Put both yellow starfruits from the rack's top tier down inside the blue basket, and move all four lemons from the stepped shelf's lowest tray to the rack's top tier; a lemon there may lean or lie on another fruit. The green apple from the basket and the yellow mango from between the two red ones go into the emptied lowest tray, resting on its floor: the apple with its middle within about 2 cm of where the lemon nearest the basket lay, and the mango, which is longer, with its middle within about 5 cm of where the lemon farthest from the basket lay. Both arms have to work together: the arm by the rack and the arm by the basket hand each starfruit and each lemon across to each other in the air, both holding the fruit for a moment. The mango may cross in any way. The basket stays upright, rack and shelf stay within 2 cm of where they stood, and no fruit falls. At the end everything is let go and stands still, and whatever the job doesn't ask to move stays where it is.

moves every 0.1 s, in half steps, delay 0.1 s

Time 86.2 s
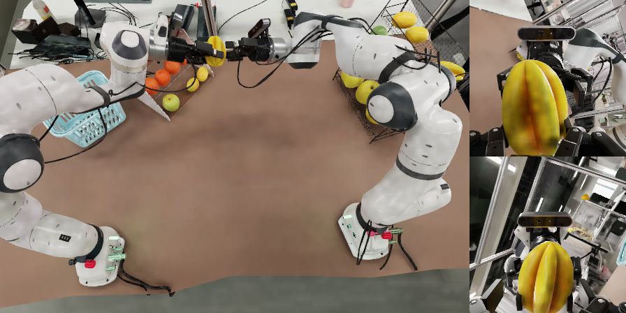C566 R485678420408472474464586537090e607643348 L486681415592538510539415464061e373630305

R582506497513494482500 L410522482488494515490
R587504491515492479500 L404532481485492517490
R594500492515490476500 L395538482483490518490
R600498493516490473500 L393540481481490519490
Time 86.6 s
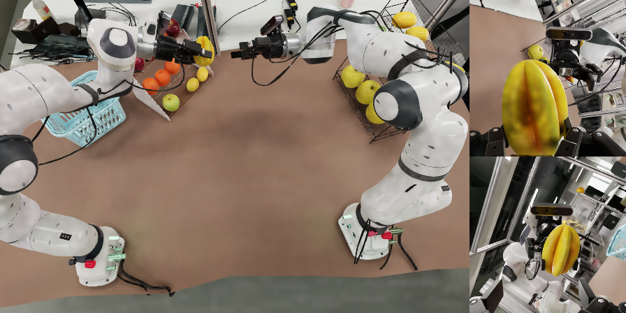C566 R497680421407480469468585541090e611641346 L475684416589544511545417468061e371629302

R602498492515490471500 L392540479482490521490
R602500492515490471500 L393540478482488521490
R600500493513490472500 L393540478484488520490
R598502494513490472500 L395540477483488518490
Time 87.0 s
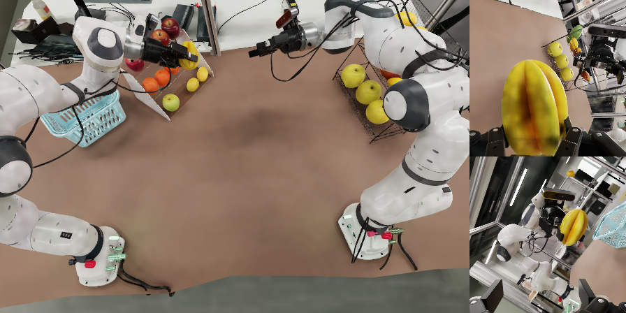C566 R513680420407496463477585548090e615637343 L461691418583554513555420475061e369628300

R597502495513490472500 L395540477483488518490
R598500497513490472500 L395540477483488518490
R597498499516490473500 L398538478483486518490
R596496502516490473500 L398538478483486518490
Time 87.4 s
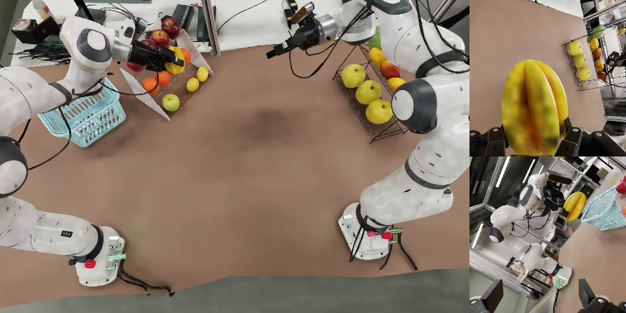C566 R528682418410510458485583553090e619635339 L447697419577562514564425482061e367627298

R596494502516490473500 L398538475483486518490
R595494503514488474500 L398538475483486518490
R596496505514488474500 L398538475485486517490
R597496507514488474500 L398536475486486519490
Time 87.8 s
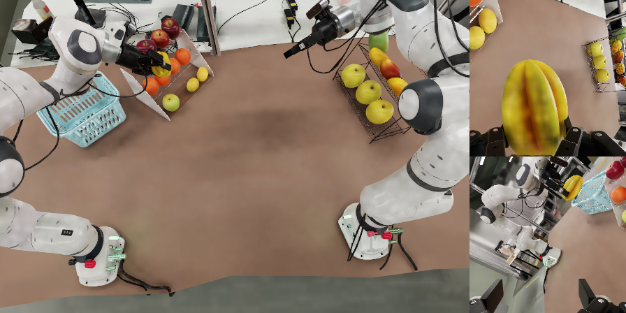C566 R543682417415525454492580559090e621633337 L433704419570570514572431490061e365626296

R597498507516490473500 L400536474486486519490
R598496508516490473500 L400536474486486519490
R598496508517488475500 L402536473486486516490
R597494507517488475500 L402536473486486516490
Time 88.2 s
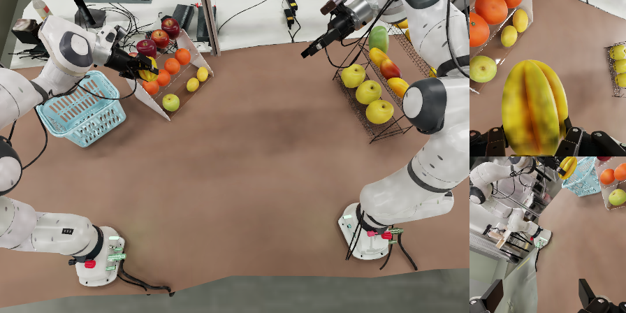C566 R558683416421538451499578563090e624633336 L419710420561578515579438498060e364626296

R598496508518488476500 L402536473486486516490
R598496508518486476500 L402534473487484518490
R598496508518486476500 L403534472487484518490
R599496510516486478500 L403534472487484518490
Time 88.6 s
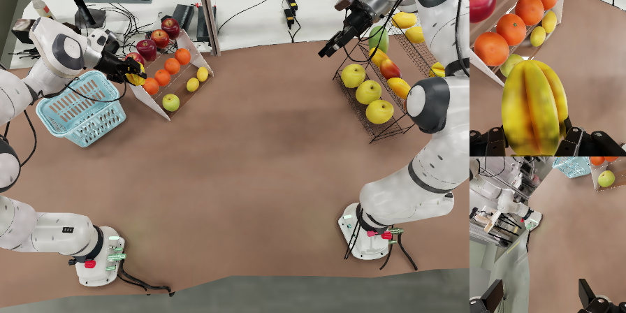C566 R573683415430551450505573568090e625632335 L405716420553584514584446505060e362626296

R599496510516486478500 L404534473489484516490
R600496512516486478500 L404534473489482516490
R600496512516486478500 L404536476490482518490
R601494513516486478500 L405538478490482518490
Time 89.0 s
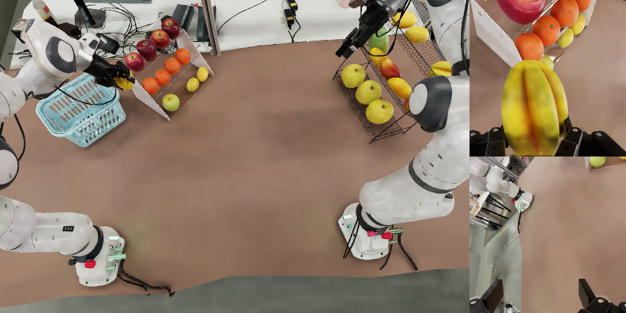C566 R588684414440562449509568572090e627632335 L391722419544589513588454513060e361626296

R601494513516486478500 L406538480492482517490
R600494514515486479500 L405540482493482519490
R600494514515486479500 L405542485493480519490
R600494514515486479500 L406542487493480519490
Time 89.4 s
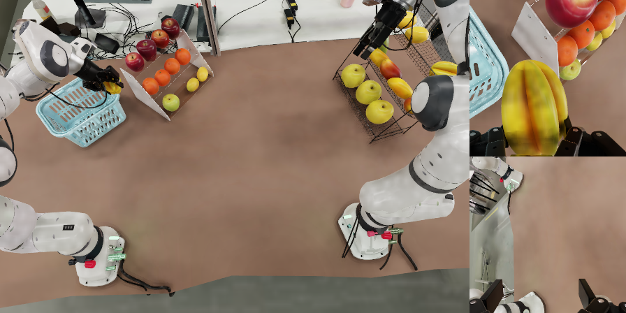C566 R603684414451571450512563577090e628632335 L377727418534593512591464520060e360626296

R601494516515486479500 L406544487495480518490
R601494516515486479500 L406544487496480519490
R601492516513486480500 L406544487496480519490
R600492514513486480500 L408544486496480519490
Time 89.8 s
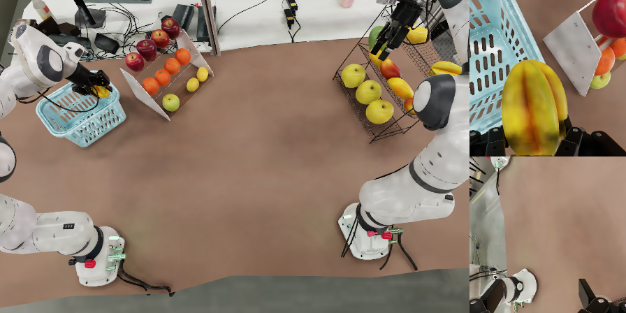C566 R618684413462579451515557581090e630632335 L363732417524596512592474528060e358627297

R601492516513486480500 L408544486496480519490
R601492516511486481500 L408544486496480519490
R599490517511486481500 L409546485495480518490
R600490519511486481500 L411546484495482518490
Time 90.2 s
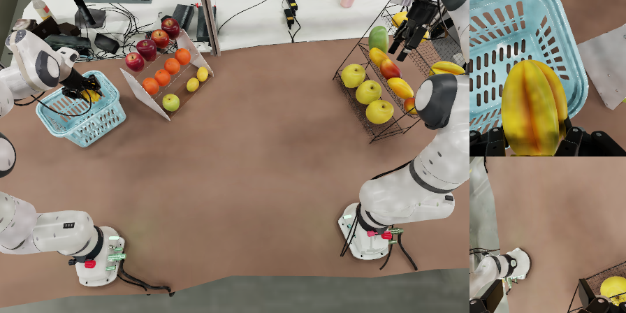C566 R633684413473584453517552584090e631632335 L349738417512599511592484536060e357627300

R600490519511486481500 L414548484495482518490
R601492523511486481500 L421554484496482517490
R602492525513486480500 L427558483498482516490
R602494529513486480500 L433562481498484516490
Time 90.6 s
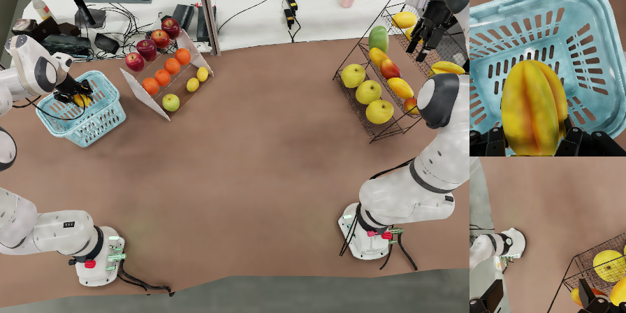C566 R648683412484587453517549586090e632632334 L336745416502600509590494542060e355628303

R603494531513486480500 L438566481499486513490
R603494531513486480500 L441568478499486513490
R602494532513486480500 L444568479500486512490
R596500531511488481500 L456578476501488509490
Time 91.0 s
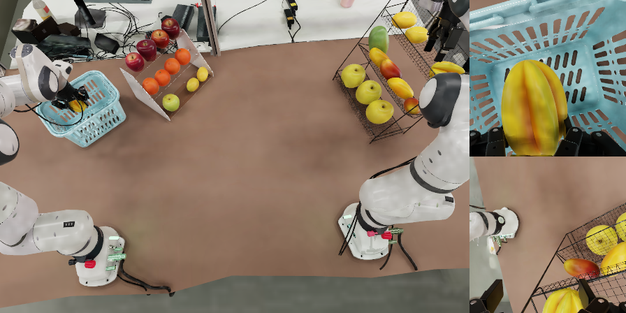C566 R663682412496589456518544588090e633632334 L327754414494600508588501547060e353630307

R588504529511488484500 L469582475500490504490
R575506528510490486500 L479580475499492503490
R559510526510490489500 L486566478501494502490
R538516523509492492500 L488554481
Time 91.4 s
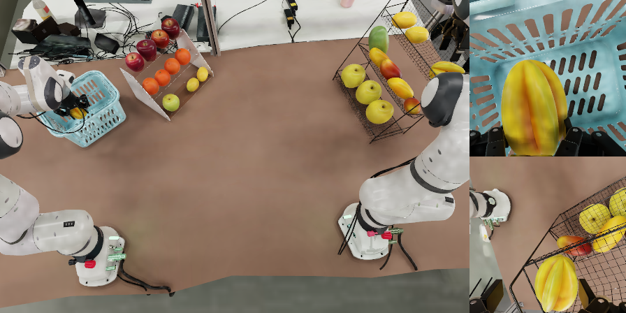C566 R675682412504591458518541589090e634632334 L322765412491599507587504549060e352633312

R525522520507492496500 L491544482
R514522517507492496500 L493536481
R510520515505494497500 L494530483
R509516513508494497500 L494526483
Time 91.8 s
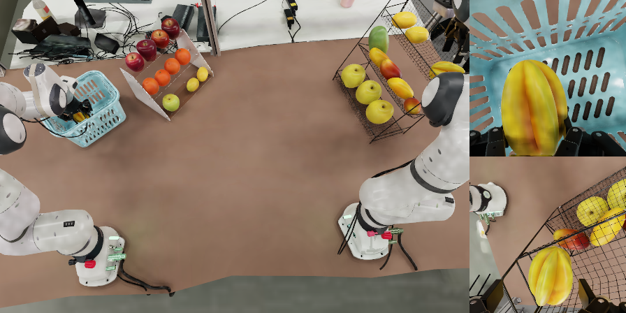C566 R679685413506591458518540590090e634632334 L322772411491599507587504550060e351635316

R508512512508494497500 L494524483
R506510510508494497500 L494522483
R506510510508494497500 L494522483
R505508511508494497500 L494520483
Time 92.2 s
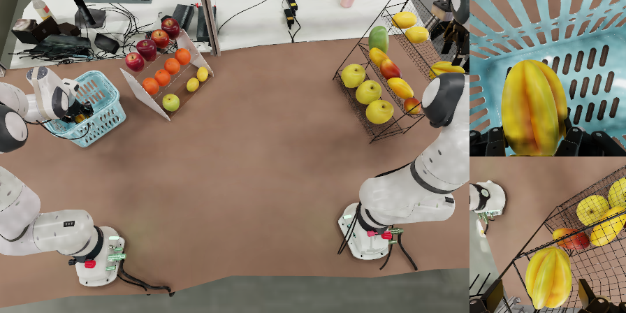C566 R679687412507591458518540590090e634632333 L321775411491599507587504550060e351636318

R506506513508494497500 L494514483
R504502514508494497500 L493508485
R505500516506494498500 L493504485
R504500517506496498500 L494502487
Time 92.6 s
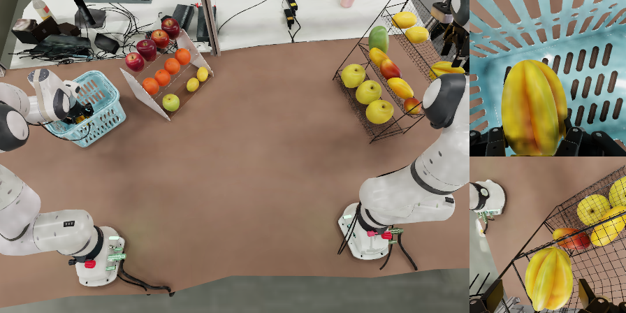C566 R679688412507591458518540590090e634631332 L321777411491599507587504550060e351637319

R504500517506496498500 L496502486
R503500515506496498500 L496502486
R501498509 L496502486
R499498506 L498500489
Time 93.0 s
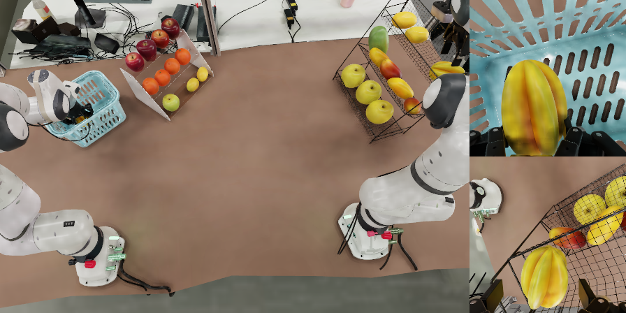C566 R680688413508591460517538591090e634631332 L321777410491599507586504550060e350637319

L500496493
L502494496
L502492496
L502492499
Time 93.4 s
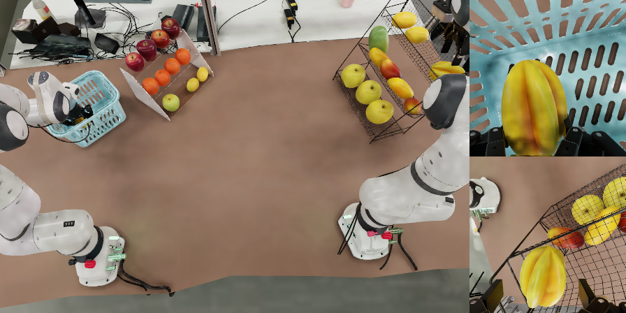C566 R680688414509592461516537591090e634631332 L320778409491599507586504551060e350637318

L502492499
L502496499
hold
hold
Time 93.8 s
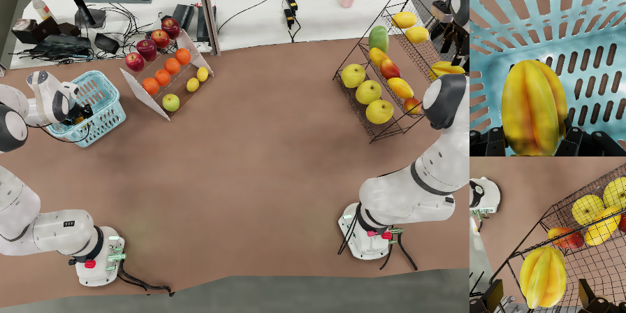C566 R680688414509592461516537591090e634631332 L320777409491599508586504551060e351636318

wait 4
R502506496 L502508499
R503512491 L502516499
R506524487 L503528501
R505532482 L501540502
R504540481 L500550507
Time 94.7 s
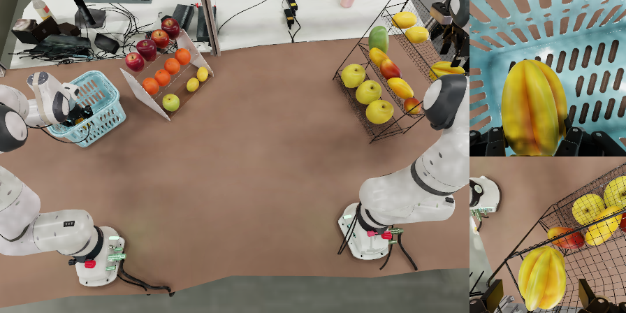C566 R680690413509592461516537591090e634631331 L321778408491599507586504551060e350636318

R503540479 L499554510
R503530482 L499546513
R501526483 L499540513
R502522484 L497532514
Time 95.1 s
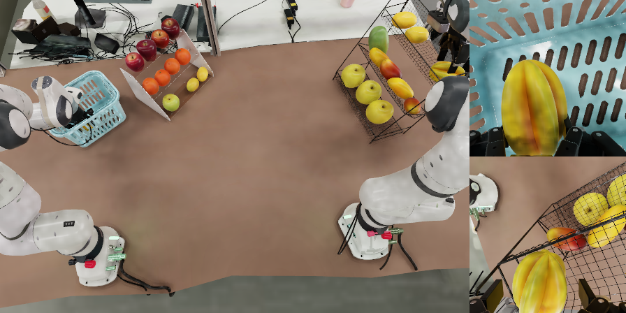C566 R681695411509592461515538591090e633630329 L321783407491599507586504551060e350638321

R501522487 L498528516
R502516489 L498522516
R501514490 L498524516
R501514490 L498524516
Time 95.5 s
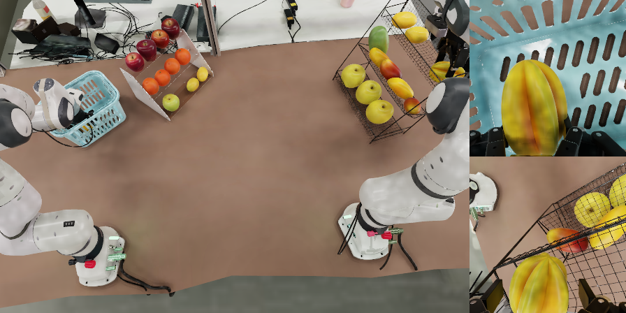C566 R681698410509592461515538591090e633629327 L321785407491599507586504551060e350639322

R501516490 L498526516
R502512492 L498524516
R502510492 L498522516
R503508493 L496520517
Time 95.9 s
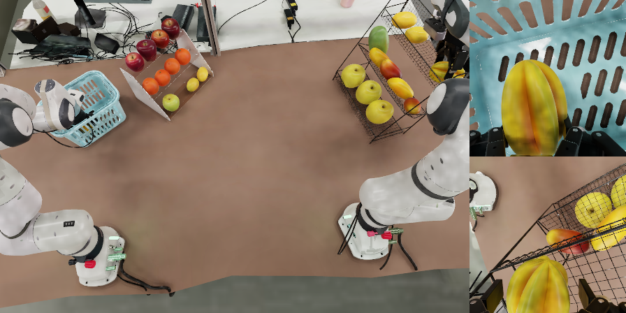C566 R681700409509592461514538591090e633629327 L321787407491599507586504551060e350640323

R503504493 L497518518
R502502496 L497516518
R502500496 L497514518
L497514518
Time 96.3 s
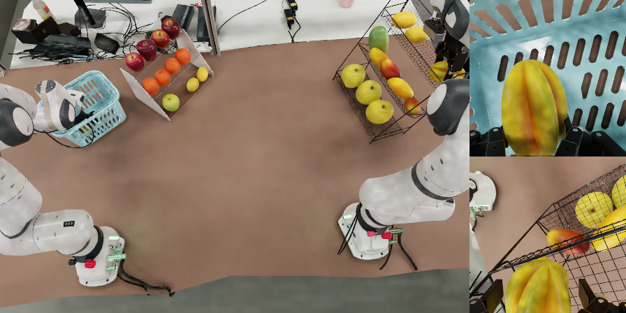C566 R681701409509592461514538591090e633629326 L321787407491599507586505551060e350640323

L497514518
L498514516
L499510513
L499506510
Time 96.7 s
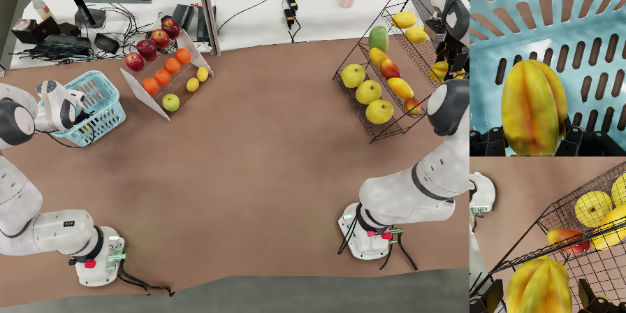C566 R681701409509592461516537591090e633629326 L321789408491599507586504551060e349641324

L500502504
hold
hold
hold
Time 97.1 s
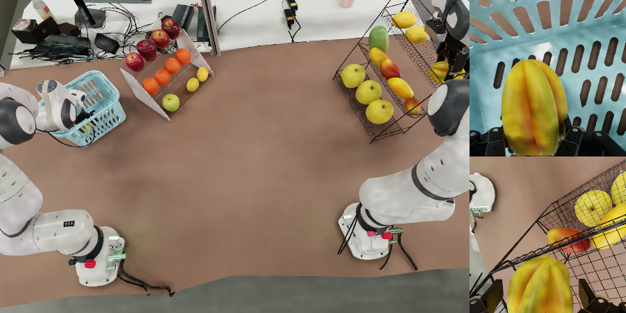C566 R682701408509592461517537591090e633629326 L320789409490599508586504551060e349642325

R498500501500500500460 L502500499499500498522
R498500501500500500460 L502500499499500498522
R498500501500500500460 L502500499499500498522
R498500501500500500460 L501500497499500498515
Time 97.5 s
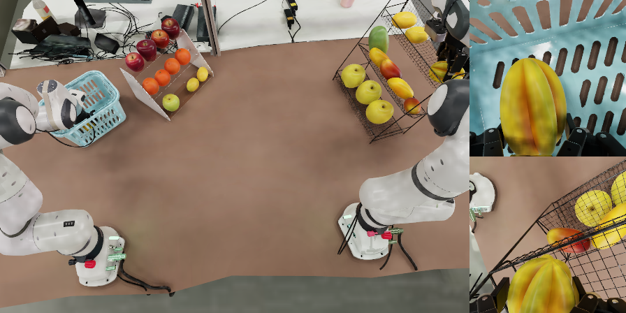C566 R682701408509592461517537591076e633629326 L321789409491599508586504551071e349642325

R498500501500500500460 L499498498500500500506
R498500501500500500460 L498496497
R498500501500500500460 L499496498
L499496498
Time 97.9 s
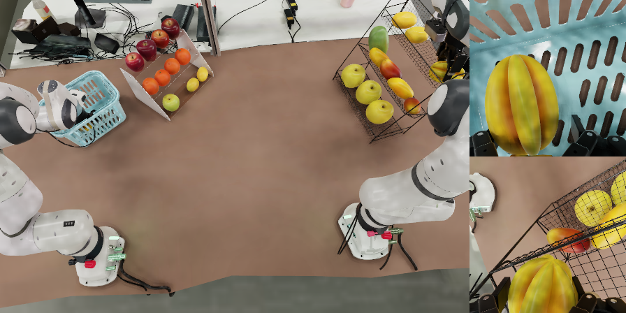C566 R681701409509592461517537591075e633629326 L321790409491599508586504551082e349642326

L499496498
L499496498
L499496498
L499496498
R499494503 L499486498
R499488503 L499478498
R499476506 L501462497
R500464507 L501450494
R497444509 L503422491
R494426509 L506400491
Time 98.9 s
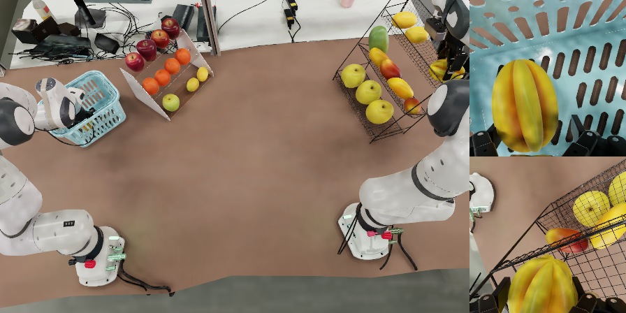C566 R681699409509592462517536592075e633629326 L321786410491599509586504552082e350640323

R485424510498500504490 L507388493
R477428512496500505490 L509384496
R474440515495500508490 L512394500
R449460514494502513490 L524402501496504498500
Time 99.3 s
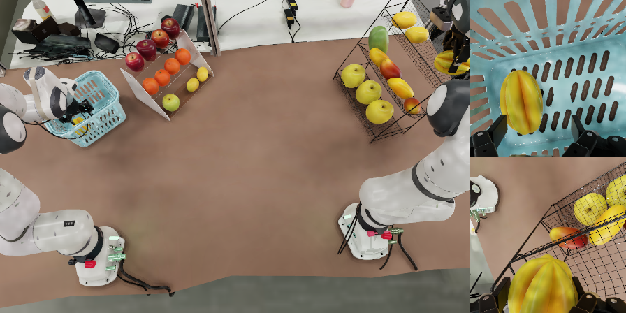C566 R679689410510592463517535592075e633629326 L320771412491599509585503552082e351635315

R424476515494504520490 L533410503498506497500
R414488515494506523490 L537422502498508494500
R404494514494508523490 L548430500502510492508
R402496513494508523490 L554434499502512489508
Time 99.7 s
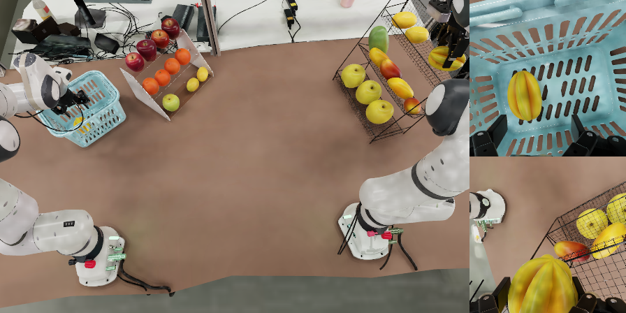C566 R670686411502592462516537592075e632629327 L323758413492599510586502551082e353631308

R398496511495508525490 L558436498502514489507
R395494510495508525490 L566438496504516488500
R394494509493508526490 L571440495506518487500
R394494506493508526490 L575444495506520484500
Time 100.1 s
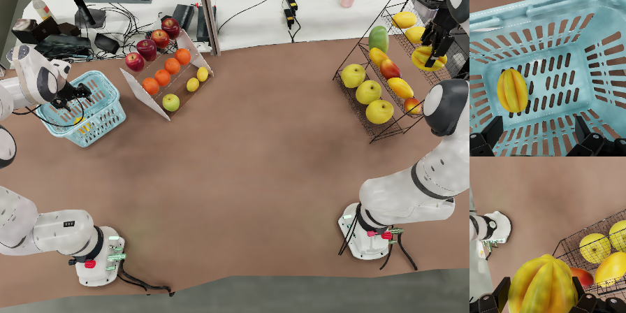C566 R656686412491592461515540591075e631629327 L331749415498599513588495547090e354629303

R394494506493508526490 L582450490508522483500
R394494506493508526490 L588456486508522483500
R393496504493508526490 L592460484510524482500
R394498502493508526490 L596464479509524480500
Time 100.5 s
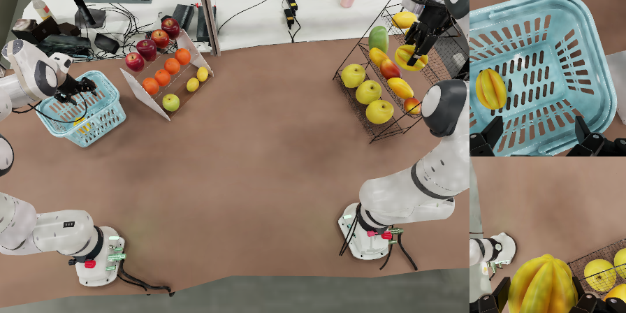C566 R641686413479590461514543589075e630629328 L342741417508598518591485538090e356627298

R393498500493508526490 L596464479509524480500
R393498500493508526490 L595464477510524482500
R392496498493508526490 L596464479511524481500
R393496500493508526490 L596464479511524481500
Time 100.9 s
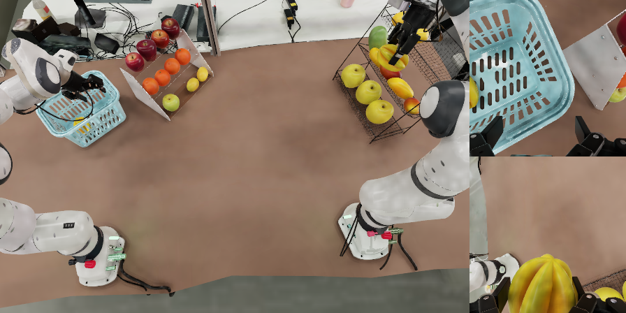C566 R625686414467586460512546588075e629629328 L356735417520595523593474527090e358626294

R393496500493508526490 L596464479511524481500
R394496502495508525490 L593464478511524481500
R393496504496508527490 L594464480511524481500
R393496504497510525490 L594466480511524481500
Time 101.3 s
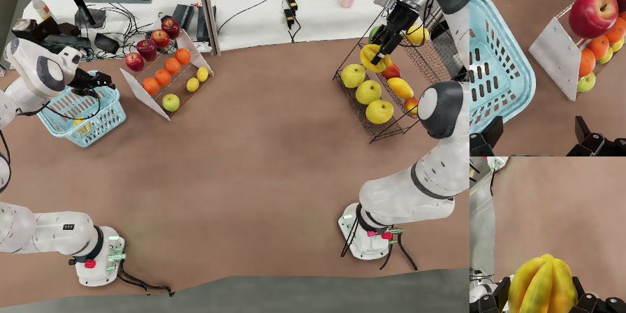C566 R610686414456580458510550586075e628629328 L369729417532591526592463516090e359625290

R393494504497510525490 L594466480511522481500
R394494502497510525490 L592466481511522481500
R394492502497510525490 L592466481513522482500
R394492502496510527490 L592466481513522482500
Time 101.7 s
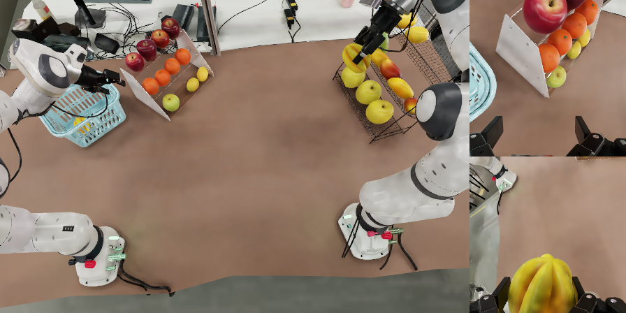C566 R595686415446573459507553585075e627629328 L383723417544585528588454504090e360624287

R394492502496510527490 L592466481514524481500
R396492500496510527490 L591466482513524480500
R397492502495510525490 L589466483513522480500
R397490502495510525490 L590466485513522480500
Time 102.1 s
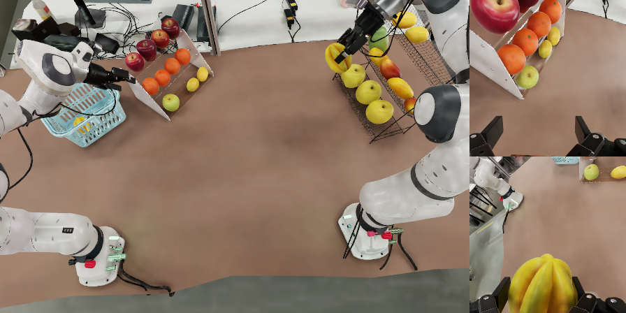C566 R580686416436565459504556583075e626629327 L397718416555578529583445491090e361624286

R397488502495510525490 L591464487514522481500
R395488503496510527490 L593462490514522481500
R395488503496510527490 L593462493514522481500
R398490504496510527490 L591462494514522481500
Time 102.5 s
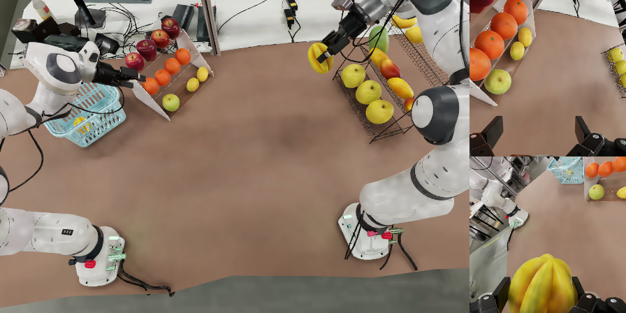C566 R564686416427556461501558581075e624629327 L410712415565571529576438480090e362624285

R398488504495510525490 L592462495513522480500
R399488506495510525490 L592464498513522480500
R400488507495510525490 L593466500513522480500
R398490508495510525490 L592470503514522481500
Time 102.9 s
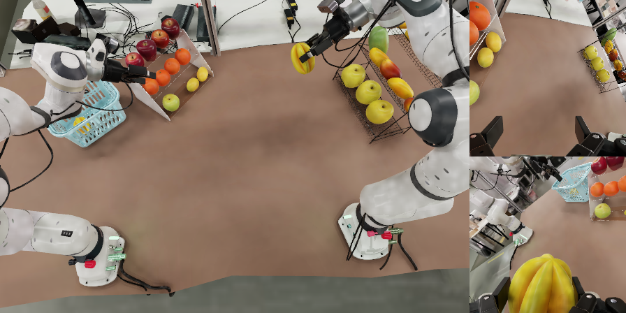C566 R549686416420547463498560580075e622629327 L423705414574561527567433468090e363624285

R398490511494510528490 L593472504514522481500
R398492511494510528490 L594474506514522481500
R399492513494510528490 L595474508513522480500
R399494513494510528490 L595474508513522480500
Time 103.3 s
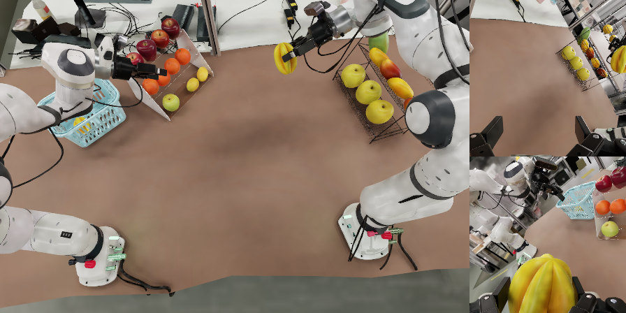C566 R534685417413536466495563578075e620629328 L437699413582552523556430456090e364624287

R400492514496508527490 L595474508515522479500
R398492515497508528490 L595476508515522479500
R398492515500508529490 L595476508516522480500
R398494515500508529490 L595476508514520481500
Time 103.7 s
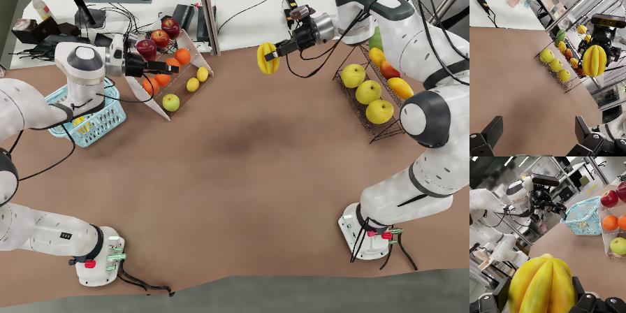C566 R519684417408525469492566575075e617630330 L450694412589541518544428446090e365625292

R398494515500508529490 L596476509514520481500
R399494517500508529490 L596476509513520480500
R399494517500508529490 L594478509513520480500
R398492518498508527490 L590488511513518482500
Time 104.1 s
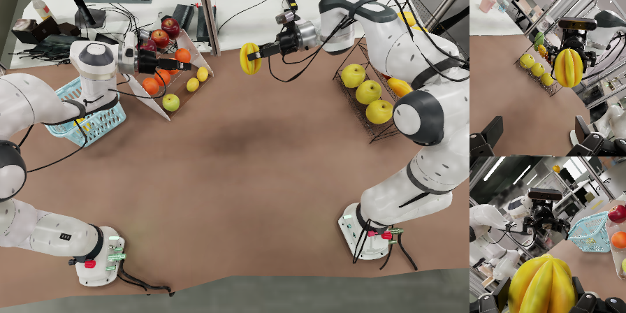C566 R504684417405513472488567573075e614632333 L463688412594531512531429437090e368627297

R396492519498508527490 L589496512510514486500
R400488522500508526490 L584504513508512490500
R406488520502506522490 L578512514505508492500
R419488519504504517490 L569516515502504496500
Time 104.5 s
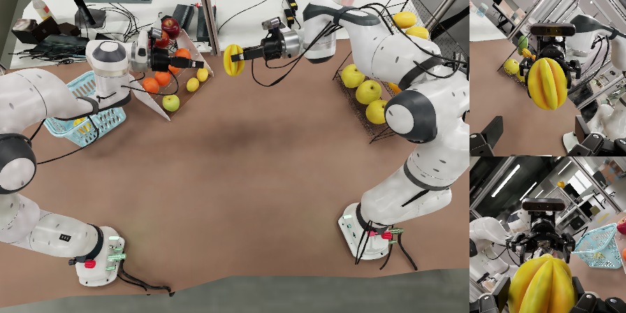C566 R490684417403502476484568571075e610634336 L475686411597524507522431431090e370629302

R441488519506502513490 L551520517
R458488520506502510490 L545522519
R471488521505502508490 L541522519
R475488521505502508490 L537520517
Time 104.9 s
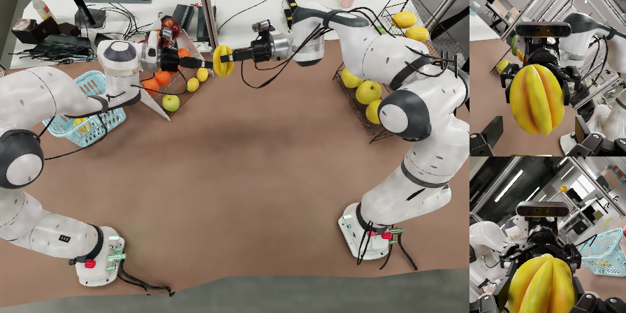C566 R483684416403499477482568571075e608636339 L482686412597522505519430431090e372630306

R480490520505502508490 L536520515
R483490518505502508490 L533520514
R486492519505502508490 L531520516
R486492519507502507490 L530522517
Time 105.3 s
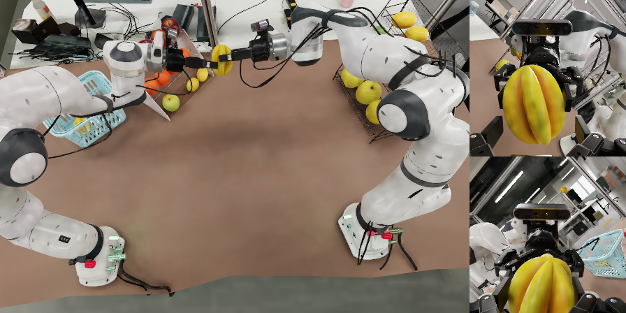C566 R482683416403499477482568571075e607637339 L486687412597522505519430431090e374631308

R487492518507502507490 L524520515
R488494515506502506490 L524520515
R490498511 L521520515
R495500508 L519518514
